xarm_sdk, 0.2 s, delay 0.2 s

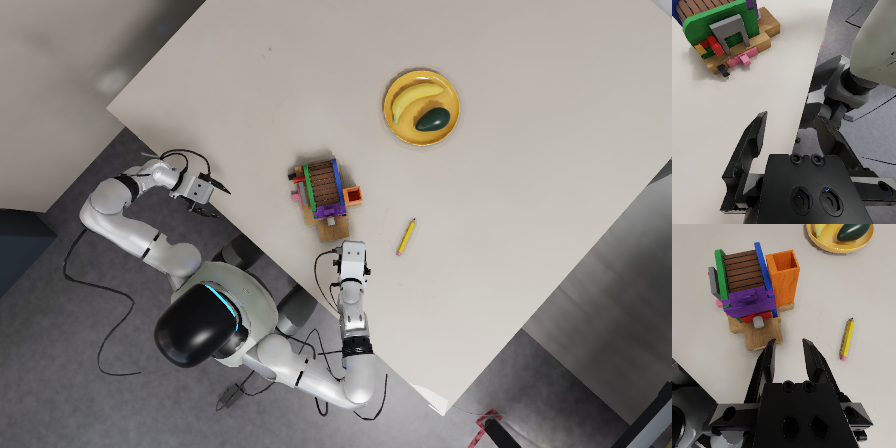R 294 -95 102, 57 49 -66, 67 -75 2, 34. L 132 206 86, 23 -73 -64, -95 -30 1, 60. Camera 266 -65 1327, 3 3 -100, 71 -70 0
right.set_servo_cartesian([293.7, -94.7, 102.0, 178.3, -48.4, 43.0])
right.set_gripper_position(347)
left.set_servo_cartesian([132.5, 205.7, 85.6, 179.2, -50.3, -71.9])
left.set_gripper_position(620)

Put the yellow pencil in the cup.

right.set_servo_cartesian([314.4, -154.9, 97.3, 178.5, -53.8, 32.6])
right.set_gripper_position(354)
left.set_servo_cartesian([132.5, 205.8, 85.6, 179.4, -50.2, -72.0])
left.set_gripper_position(618)
